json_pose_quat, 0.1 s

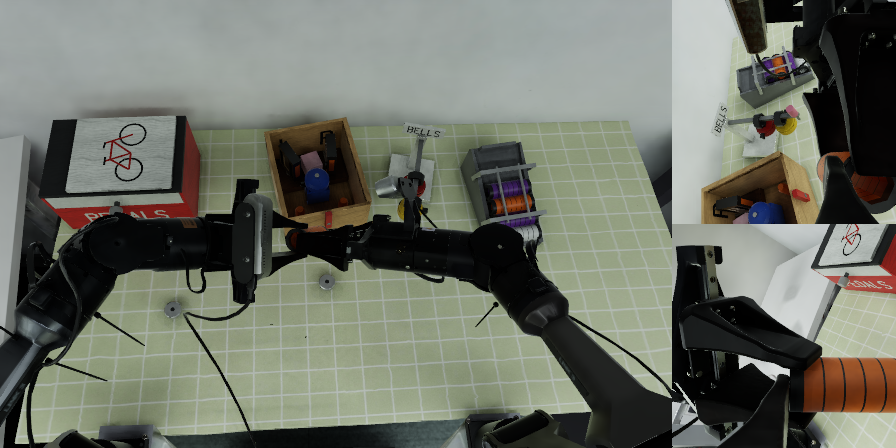R 258 -22 291, 25 92 -30, 41 -38 -83, 84. L 246 8 320, 22 -82 -53, -88 7 -47, 30. Camera -1 -7 909, 41 -6 -91, -5 -100 4
{"right": {"position": [0.258, -0.022, 0.291], "rotation": [0.548, -0.799, -0.101, -0.226], "gripper": 0.084}, "left": {"position": [0.246, 0.008, 0.320], "rotation": [0.171, 0.510, -0.711, 0.453], "gripper": 0.030}}

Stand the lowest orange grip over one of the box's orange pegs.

{"right": {"position": [0.257, -0.021, 0.293], "rotation": [0.551, -0.798, -0.106, -0.222], "gripper": 0.100}, "left": {"position": [0.246, 0.009, 0.318], "rotation": [0.168, 0.508, -0.715, 0.450], "gripper": 0.021}}
